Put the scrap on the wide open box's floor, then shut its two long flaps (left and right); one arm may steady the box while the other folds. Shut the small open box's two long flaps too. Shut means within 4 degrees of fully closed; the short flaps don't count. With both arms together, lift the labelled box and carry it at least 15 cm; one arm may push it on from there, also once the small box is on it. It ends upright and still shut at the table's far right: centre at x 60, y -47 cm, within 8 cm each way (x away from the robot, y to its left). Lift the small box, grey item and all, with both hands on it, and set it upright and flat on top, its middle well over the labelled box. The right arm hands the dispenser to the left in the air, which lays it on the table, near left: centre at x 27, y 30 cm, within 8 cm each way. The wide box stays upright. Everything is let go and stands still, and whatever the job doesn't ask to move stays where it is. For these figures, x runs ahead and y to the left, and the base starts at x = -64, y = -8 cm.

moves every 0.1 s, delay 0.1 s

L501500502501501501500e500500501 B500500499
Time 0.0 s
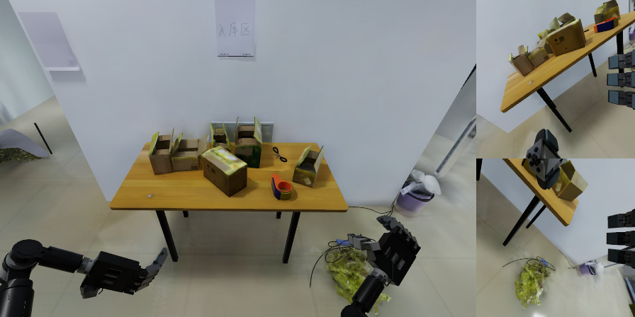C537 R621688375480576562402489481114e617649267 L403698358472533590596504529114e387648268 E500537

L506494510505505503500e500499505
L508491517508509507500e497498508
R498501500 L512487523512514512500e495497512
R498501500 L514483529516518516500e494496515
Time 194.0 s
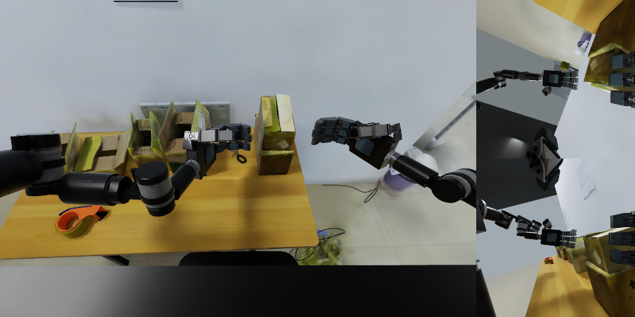C554 R578630368410478463539421453114e674609267 L505628362595477480529584546114e390612317 E500554

R500500498 L500500497
R501499498 L500500497
R501500498 L500500498
R500500498 L500500498
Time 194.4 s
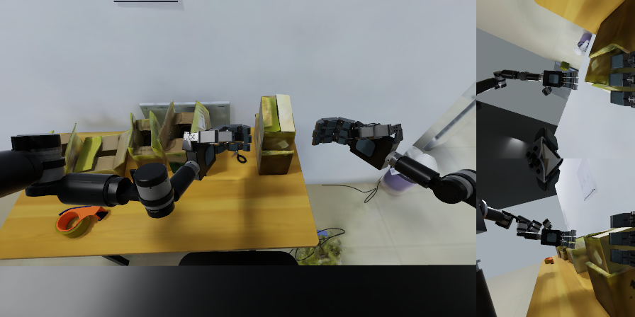C554 R578630367410478463539421453114e674609267 L504628361595477480529584546114e390612317 E500554

R500500498 L500500497
R501500498 L499500497
hold
hold
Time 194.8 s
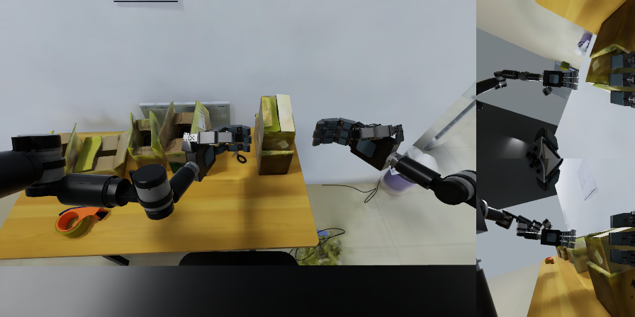C554 R578630366410478463539421453114e674609266 L504628360595477480530584546114e390612317 E500554

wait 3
L500502499e500500500
L498506495502502504500e498498501
L495512490506504509500e494496503
L492519486508505513500e492493505
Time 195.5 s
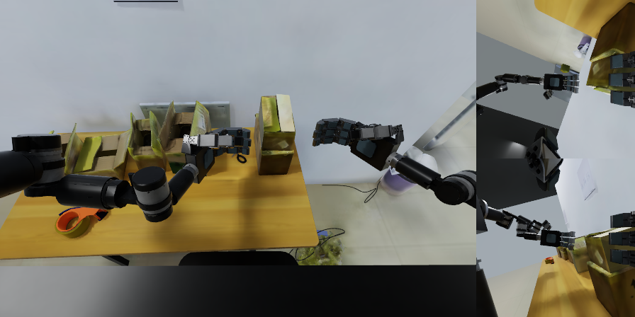C554 R578630366410478463539421453114e674609266 L504631358596482477527584547114e389612317 E500554

L488524483510507517500e490491507
L482529482512509520500e487488508
L475533481514509523500e485486509
L468536481516510525500e484485509
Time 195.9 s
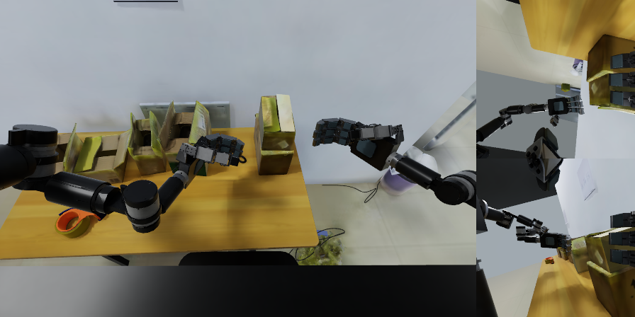C554 R578630366410478463539421453114e674609266 L498642350593513466510581558114e384608320 E500554

L461538482517511526500e482483509
L453539485518511528500e482481509
L445538488518511529500e481479509
L438535491517511529500e480477509
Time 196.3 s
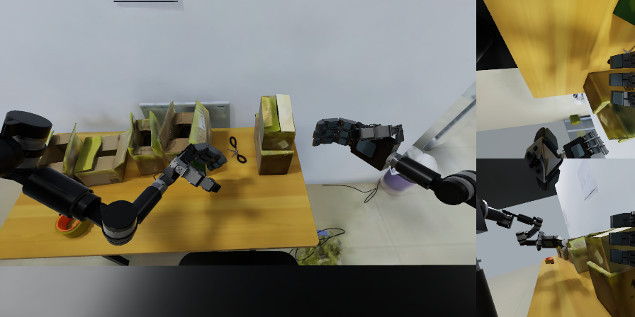C554 R578630366410478463539421453114e674609266 L480659342572558461490564576114e377600323 E500554

L433531493517511528500e481476508
L430526495517511528500e482476507
L428520498516511527500e482476506
L428514500515510525500e482477504
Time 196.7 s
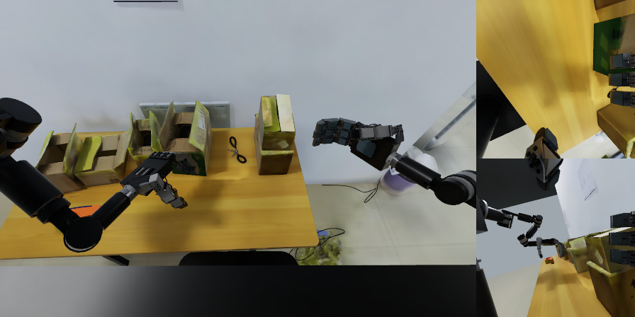C554 R578630366410478463539421453114e674609266 L451671339533590470483537591114e370591326 E500554

L430509501514509524500e484478503
L434505500512509522500e486480502
L439501500511508520500e487481502
L446498501510507518500e489484501
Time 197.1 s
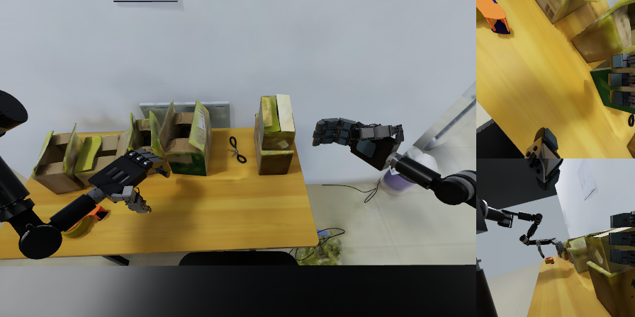C554 R578630366410478463539421453114e674609266 L422675338496599487488513598114e363581328 E500554

L455496501508506515500e491485501
L464495500505504511500e493488500
L474496500504503508500e495492500
L485498500503502505500e497496500
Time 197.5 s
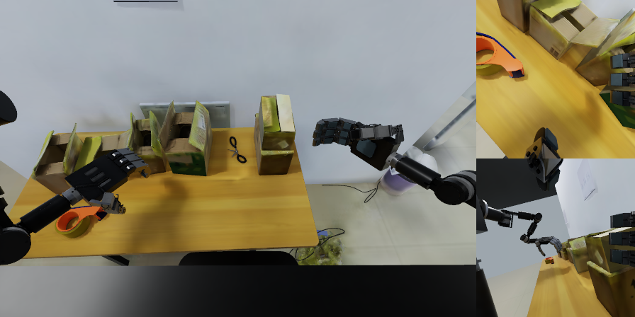C554 R578630366410478463539421453114e674609266 L404673338475597498494501600114e360576328 E500554

L495499500e499499500
hold
hold
hold
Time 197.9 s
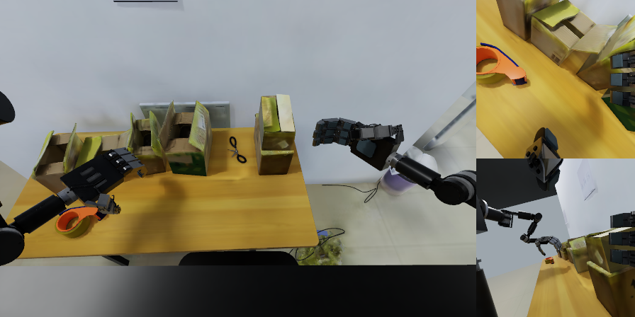C554 R578630366410478463539421453114e674609266 L401673338472596500496499600114e359575328 E500554

hold
L498505502
L495510505
L494511506
L494512505500501500500
L495512506
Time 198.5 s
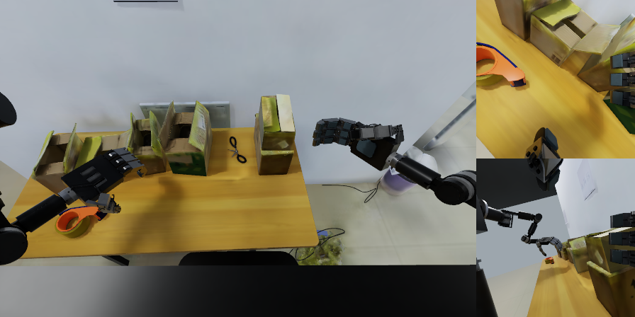C554 R578630366410478463539421453114e674609266 L400676340473596500496498600114e359576328 E500554

L495511506e506506502
L494511505e507507502
L494512505500501500500
L494511505
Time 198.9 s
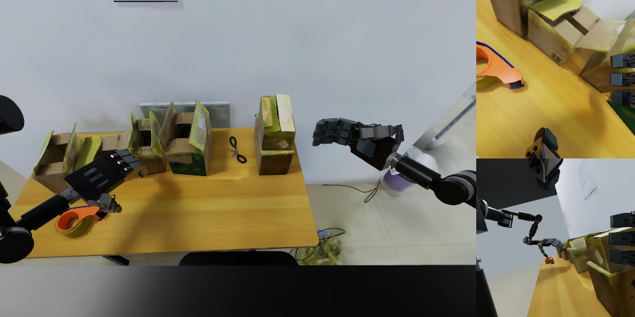C554 R578630366410478463539421453114e674609266 L398680342473596501497499600114e360579328 E500554

L492506505
L490503505
L488498505
L488494505
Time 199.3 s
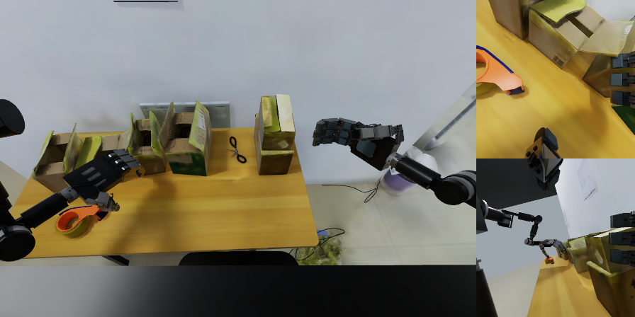C554 R578630366410478463539421453114e674609266 L394683344473596500497499600114e360580327 E500554

L492495504e502494503
L492495503e504495504
L490494504
L491495504
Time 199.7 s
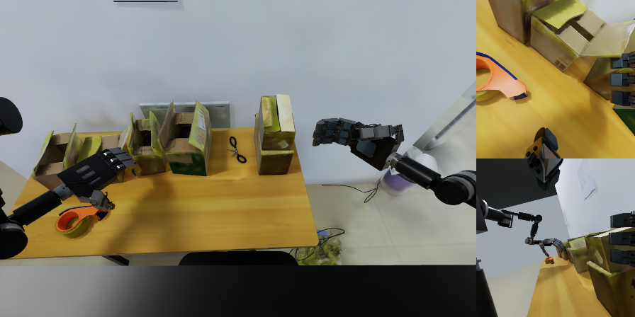C554 R578630366410478463539421453114e674609266 L391680345473596500498499600114e359577328 E500554

L490495503
L488494504
L489494504e505495504
L489494502e507498505
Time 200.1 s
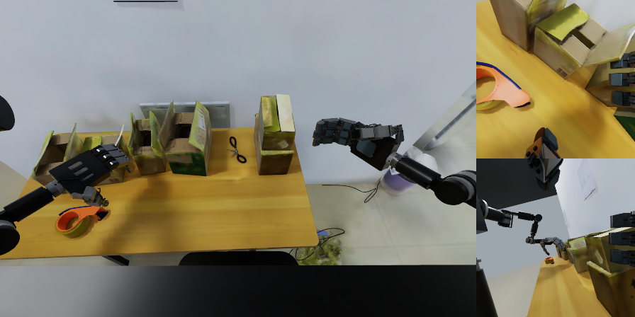C554 R578630366410478463539421453114e674609266 L386678346473596500497499600114e358574328 E500554

L489494500
L488495500
L487496500
L486497499e505503503
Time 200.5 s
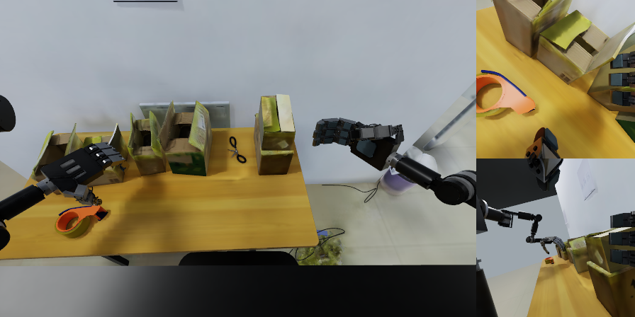C554 R578630366410478463539421453114e674609266 L381676346473596500497500600114e359573329 E500554

L488498499e509506504
L488500498
L486501498
L487502499
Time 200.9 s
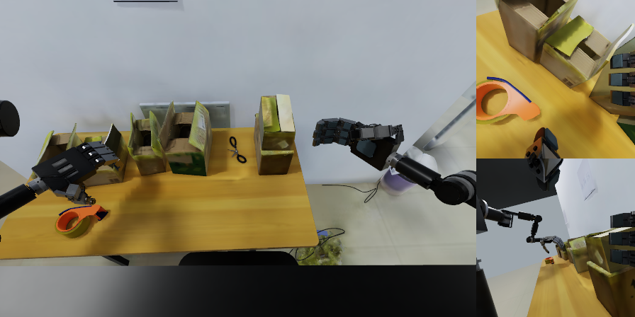C554 R578630366410478463539421453114e674609266 L376675346473596500497499600114e359575329 E500554

L487503498e504510500
L487505498e505512500
L488505499
L489506499
